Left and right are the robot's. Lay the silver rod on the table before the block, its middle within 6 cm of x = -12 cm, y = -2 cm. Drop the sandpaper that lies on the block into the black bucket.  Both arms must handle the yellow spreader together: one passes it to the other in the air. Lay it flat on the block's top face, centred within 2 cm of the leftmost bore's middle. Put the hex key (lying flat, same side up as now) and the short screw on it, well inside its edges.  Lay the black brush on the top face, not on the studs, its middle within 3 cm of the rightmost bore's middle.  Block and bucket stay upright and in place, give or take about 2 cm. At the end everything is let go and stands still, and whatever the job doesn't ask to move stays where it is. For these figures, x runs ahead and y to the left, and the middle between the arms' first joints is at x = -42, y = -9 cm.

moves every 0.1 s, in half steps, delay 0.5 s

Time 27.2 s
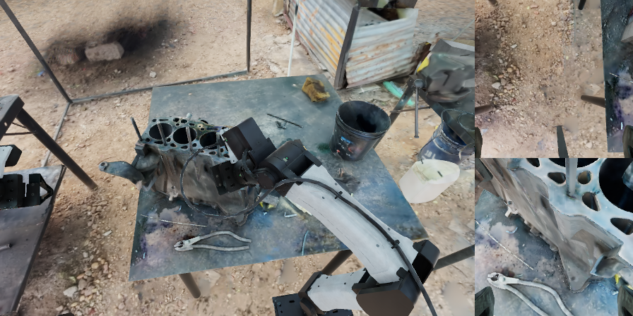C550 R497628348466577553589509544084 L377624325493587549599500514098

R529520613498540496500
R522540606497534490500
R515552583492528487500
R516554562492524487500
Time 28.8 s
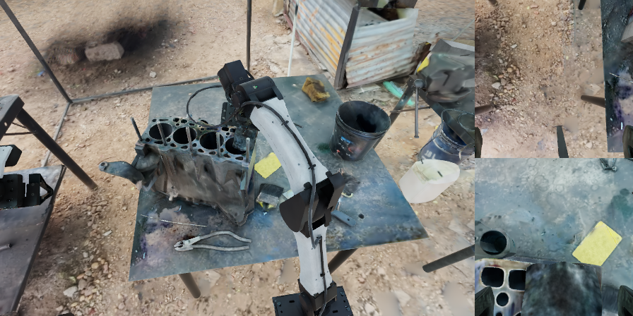C550 R507628392503580560599504489084 L377624325493587549599500514098

R504502498
R504500498
R502496498
R502494498
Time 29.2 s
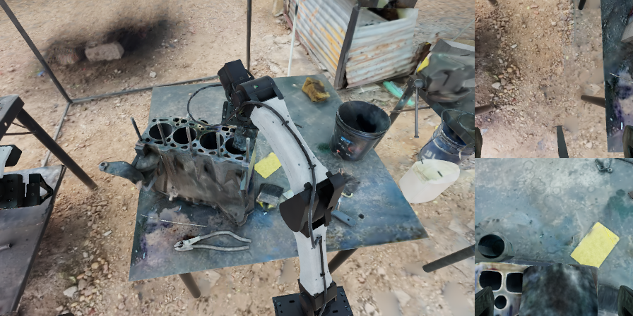C550 R507628392505580560599504486084 L377624325493587549599500514098

R502492498
R502490498
R502492498
R497508492494498499500
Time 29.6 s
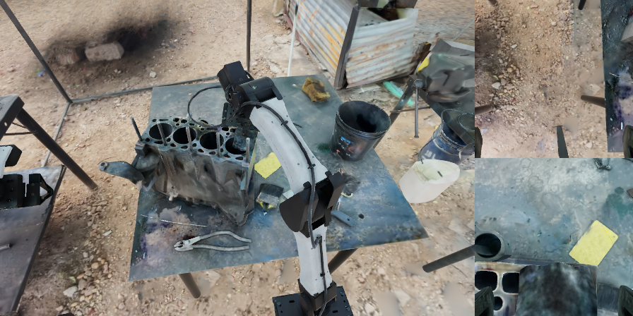C550 R508629392506580559599503486084 L377624325493587549599500514098

R492526487488496498500
R490538485481496496500
R486548484479494497500
R482548488482494498500
R479550491482494498500
R481546492484494498500
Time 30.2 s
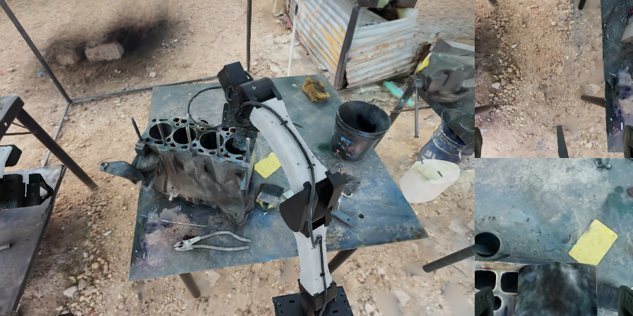C550 R508630392506581558599503486084 L377624325493587549599500514098

R481542494486496500500
R481540496486496500500
R482536498488496500500
R482534498488496500495
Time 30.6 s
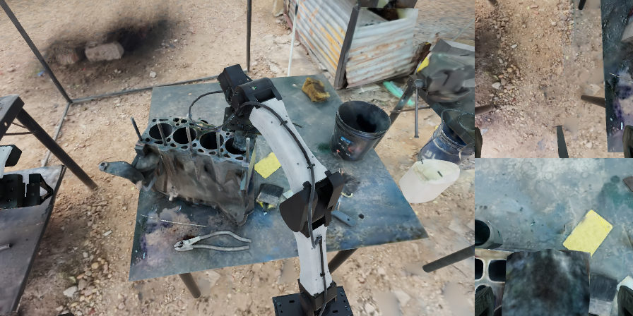C550 R509632389508584554599500486084 L377624325493587549599500514098

R482532500490496501495
R482526500492496501494
R486514500496496501494
R490506499498498500494
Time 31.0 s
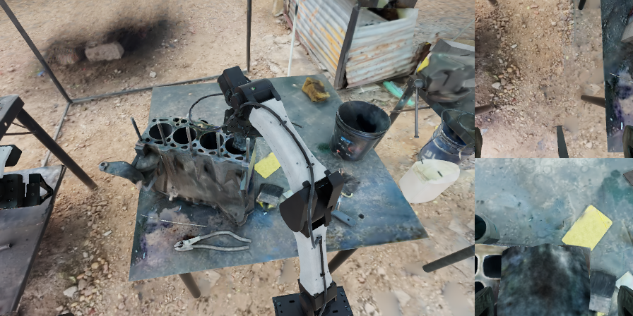C550 R509633389508585552599499486084 L377624325493587549599500514098

R494502501498498500494
R498498500500500500494
R500492502502500502494
R500492500502500502494
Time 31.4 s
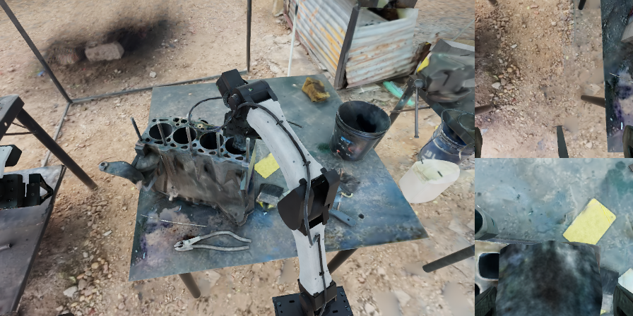C550 R508637388508587549599498487077 L377624325493587549599500514098

R500492500502500502494
R500494500502500500494
R500494500502500500494
R502494500502500500494
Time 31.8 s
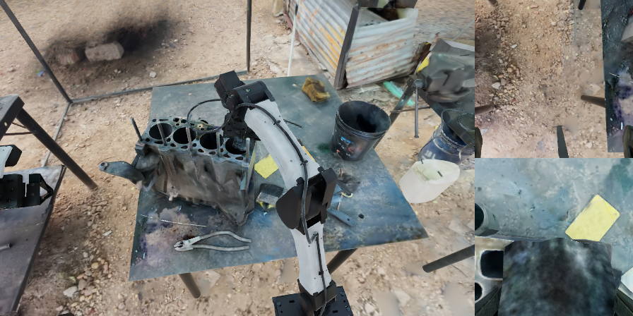C550 R507638388507588547599498488068 L377624325493587549599500514098

R502496500502500500494
R502496500502500500495
R502496500502500500507
R507482507506500501500
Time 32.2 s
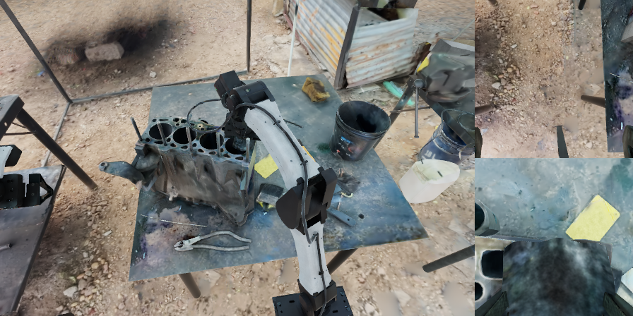C550 R507638388507588547599498488060 L377624325493587549599500514098

R512470515510500503500
R517458522515498504500
R521452525517496504500
R520464518512496502500
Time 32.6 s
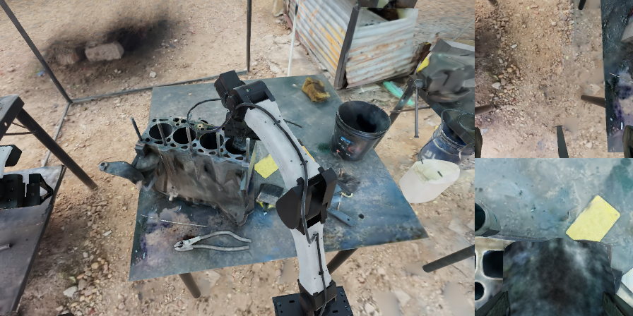C550 R507638388507588548599498488059 L377624325493587549599500514098

R519474510506498501500
R514478502
R514480500
R512490500
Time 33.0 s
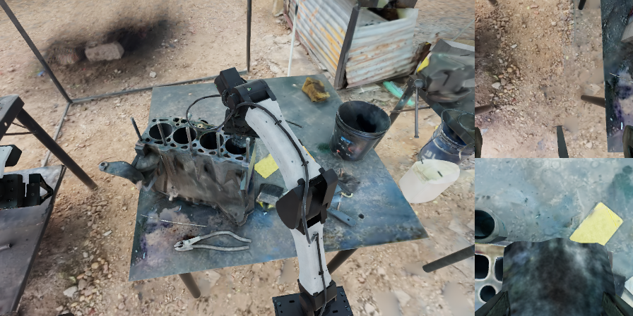C550 R506635390505586552599501489059 L377624325493587549599500514098

R512494500
R512496500
R508494499
R504494499
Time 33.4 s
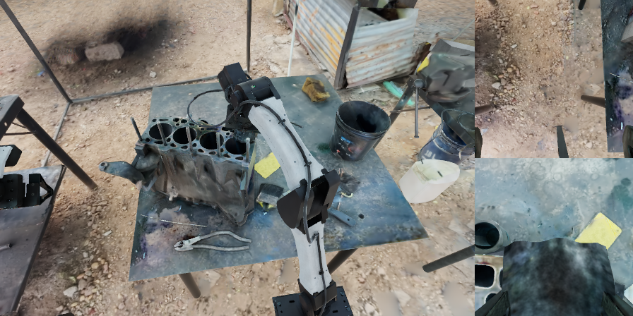C550 R507632392504584555599502489059 L377624325493587549599500514098

R500494498
R500494498
R502494498
R502494498
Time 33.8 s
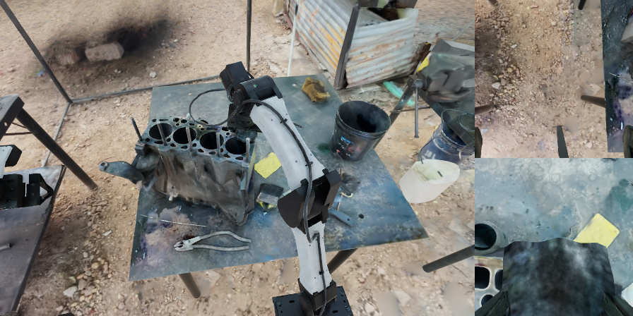C550 R508632392504584554599502490059 L377624325493587549599500514098

R502496498
R502496498
R500498500
hold
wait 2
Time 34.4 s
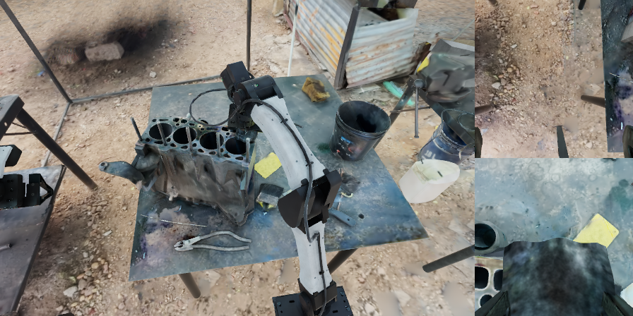C550 R508632392504584554599502490059 L377624325493587549599500514098

hold
hold
hold
hold
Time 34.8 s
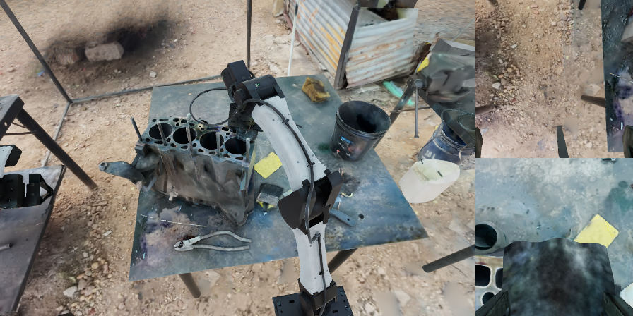C550 R508631392503583555599502490059 L377624325493587549599500514098

R510480513510500503500
R519458524519498506500
R555466535519502504500
R587486537510506499500
R621508545503510494500
R636520553501512490500
R642522556503510490500
R642520556505508489500
R642526554505506489500
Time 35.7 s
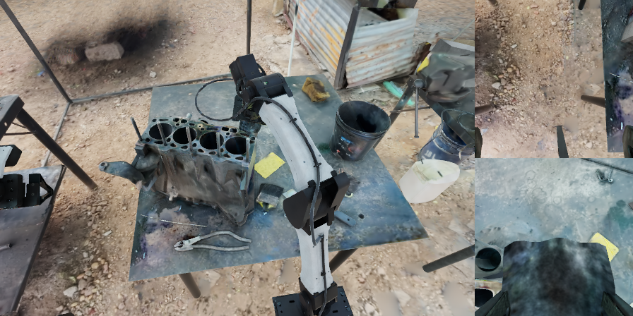C550 R514625398502578563599507488059 L377624325493587549599500514098

R640530555505506489500
R640538555503504490500
R639548559503504490500
R641560563503502490500
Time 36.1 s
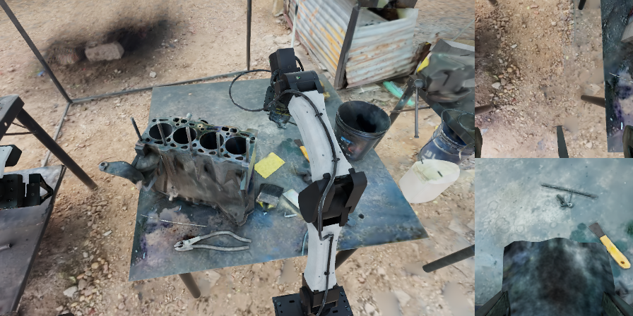C550 R539625408512574567597505477059 L377624325493587549599500514098

R639560563503502490500
R640560557505502489500
R641552559511502489500
R634546552511502491500
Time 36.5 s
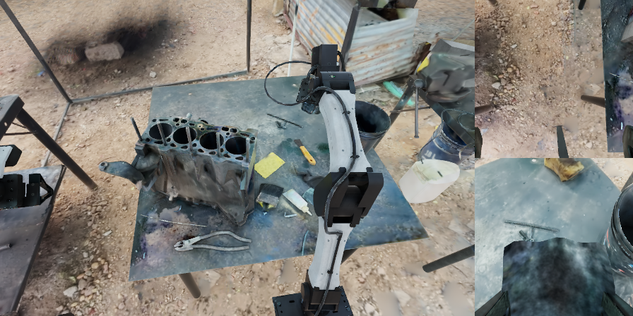C550 R566622417521565572595504469059 L377624325493587549599500514098

R625546547511500491500
R602548539507500493500
R583552532503498496500
R550558526
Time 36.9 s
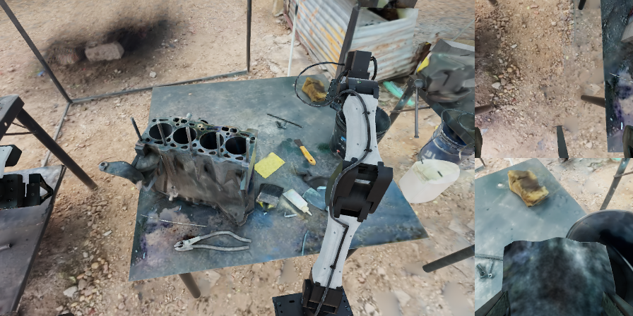C550 R593627426530558576593501462059 L377624325493587549599500514098

R529562521494494501500
R510554515492494503500
R500550514492496503500
R500542512494496503535
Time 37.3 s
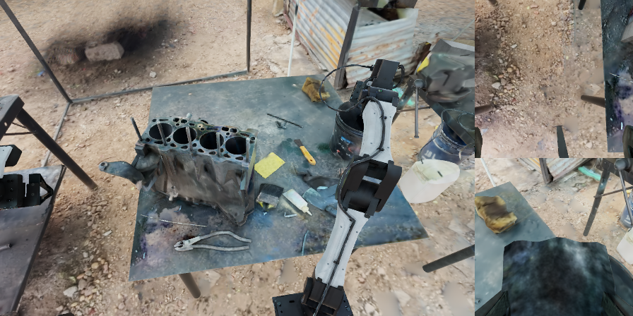C550 R616630431537550578591499458059 L377624325493587549599500514098

R499536510494496503535
R497536510494496503517
R499534510494498503500
R499532510
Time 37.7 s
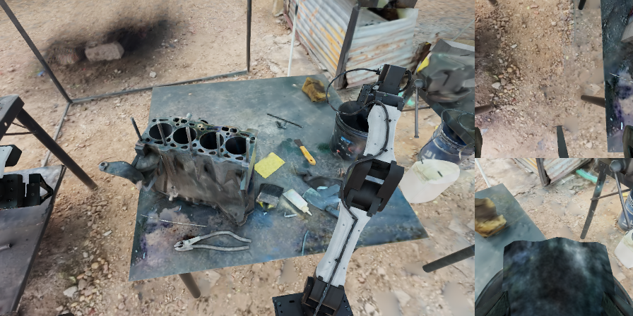C550 R621634433537549579591499458059 L377624325493587549599500514098

R499520506
R498506502
R498494500
R498494500
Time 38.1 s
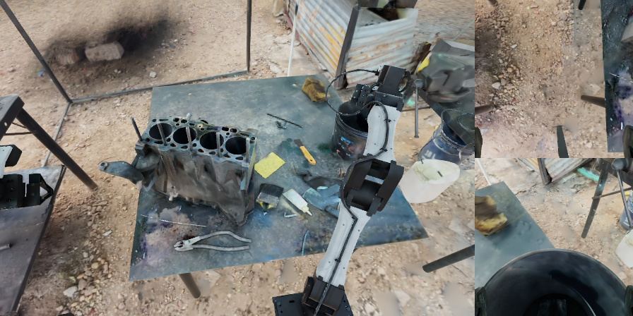C550 R621635433537550579591499459093 L377624325493587549599500514098

R498494500
hold
hold
hold
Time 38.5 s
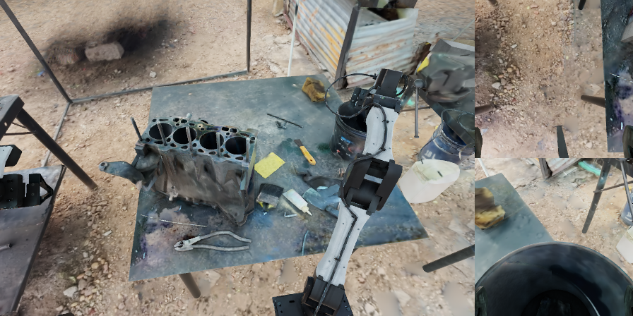C550 R621639434536552578591499459093 L377624325493587549599500514098

hold
R468484490499500504500
R437466480497500510500
R397468467489504522500
R361462457488508530500
R347466457486514532500
R351480453484520532500
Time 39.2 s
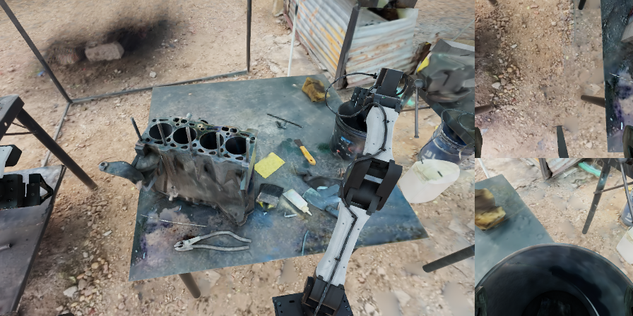C550 R621639434536552578591499459093 L377624325493587549599500514098

R363502453482526531500
R371514454481528529500
R379528453477532527500
R385544452475532525500
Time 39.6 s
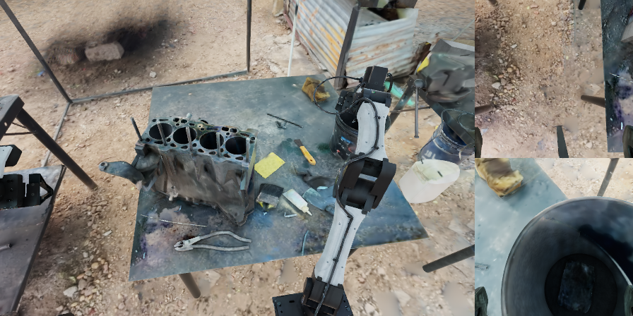C550 R604644429526567569592505461093 L377624325493587549599500514098

R394560459475534521500
R399584465470534518500
R401614464464534515500
R399632469461532513500
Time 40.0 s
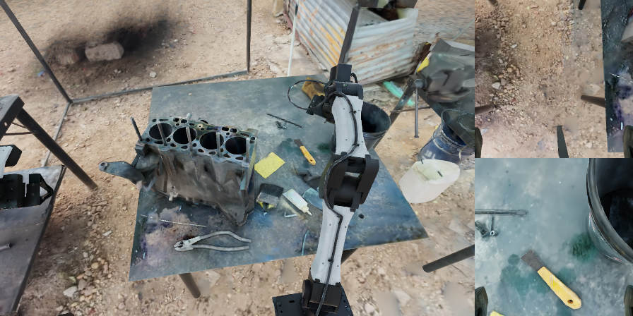C550 R578651421517583553588512454093 L377624325493587549599500514098

R405622470467530508500
R411606469470528506500
R428588473476524503500
R443582477480522503500
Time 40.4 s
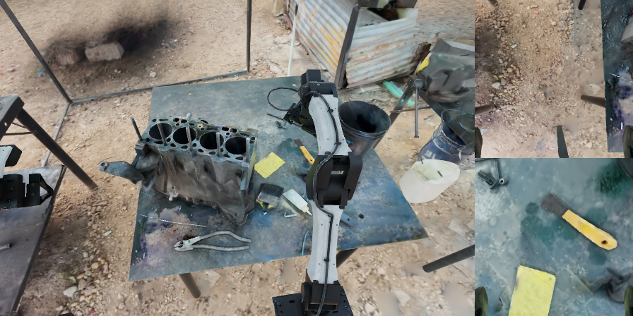C550 R558660413511592537581513443093 L377624325493587549599500514098

R465564490488516500500
R482552498492514499500
R492534501494510499500
R496520499496506499500
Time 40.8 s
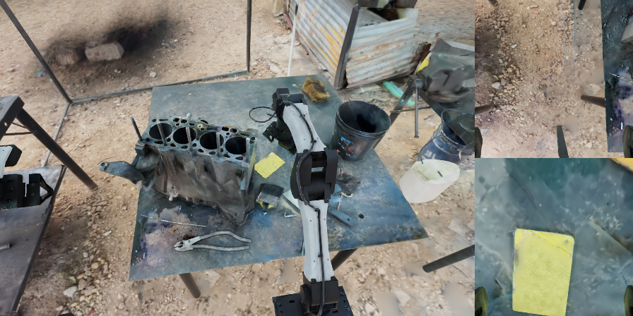C550 R542679407509598516574505433093 L377624325493587549599500514098

R496508499
R496504497
R496506497
R496510497
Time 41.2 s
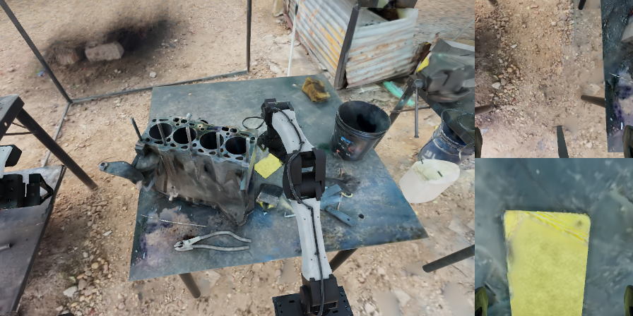C550 R536689406509599509570500429093 L377624325493587549599500514098

R496510497
R498508496
R498504498
hold
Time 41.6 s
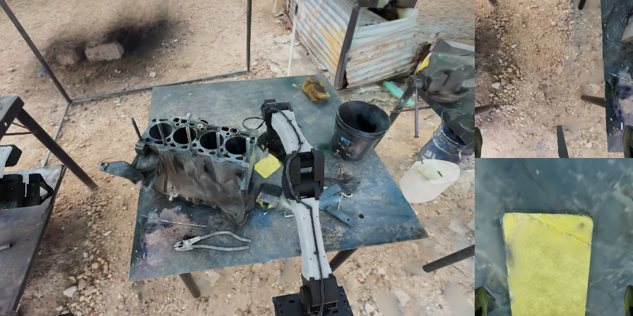C550 R536689406509599508569500428093 L377624325493587549599500514098

hold
hold
R503518506502502498500
R506536513
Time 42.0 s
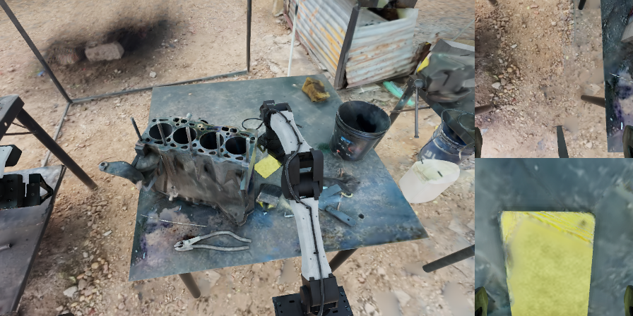C550 R535690406509599508569499427093 L377624325493587549599500514098

R507548511
R512556502
R514548498494502497500
R514538498496502497500
R514524500
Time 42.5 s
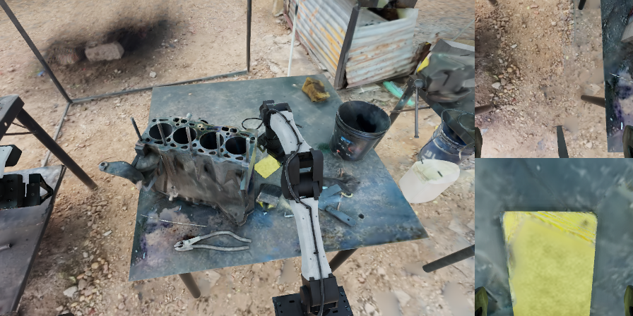C550 R535691407509599509568501427093 L377624325493587549599500514098

R514514500
R514512496
R514510496
R514508496498502496495
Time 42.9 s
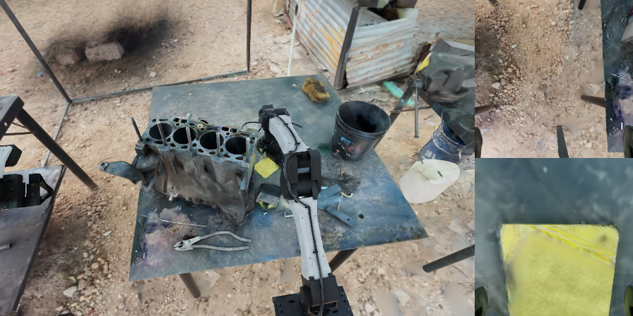C550 R535698408509599508568500427093 L377624325493587549599500514098

R512506496498502498495
R508506497498502498492
R506506497498502500492
R506504497498502500492
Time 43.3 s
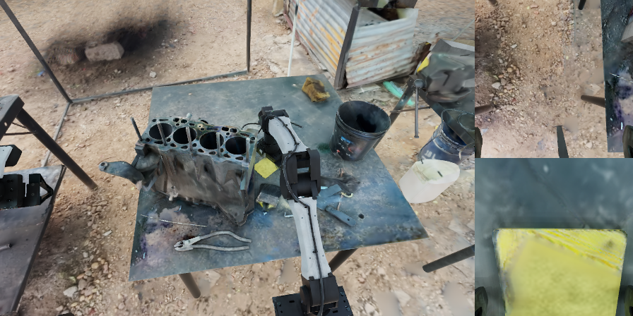C550 R535699409509599508568500427093 L377624325493587549599500514098

R504504498498500500492
R504504498498500500492
R504504498498500500492
R504504498498500500492
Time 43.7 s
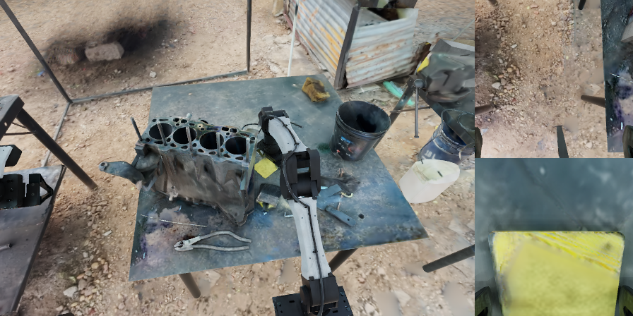C550 R535699409510599508568499427084 L377624325493587549599500514098

R504504498498500500495
R504504498498500500506
R508482497502500500500
R510458499504500501500
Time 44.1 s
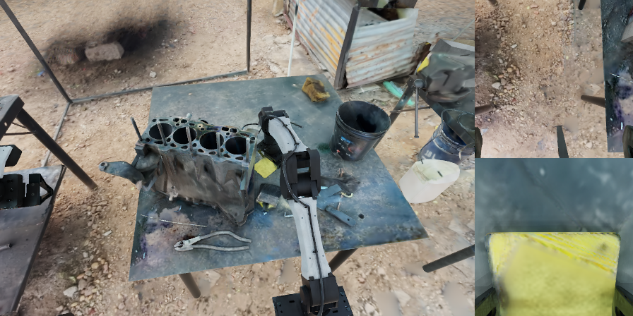C550 R535699409510599508568499426076 L377624325493587549599500514098

R515454494
R518450496504500501500
R510450501506498501500
R501452506508496501500
